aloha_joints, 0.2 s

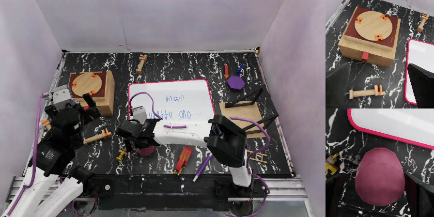R joints 72 114 84 -39 23 49, 180 92 64, 48 18 -86, 32 -95 -2, 91. L joints -26 30 42 -31 -39 -20, 232 300 270, 94 23 -25, 28 -95 15, 91. Camera -168 12 930, 51 -1 -86, 0 -100 1
[-0.461, 0.525, 0.739, -0.535, -0.679, -0.356, 1.00, 1.256, 1.983, 1.462, -0.683, 0.404, 0.857, 1.00]

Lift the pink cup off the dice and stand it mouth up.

[-0.461, 0.525, 0.739, -0.535, -0.679, -0.356, 1.00, 1.253, 1.984, 1.433, -0.678, 0.401, 0.863, 1.00]
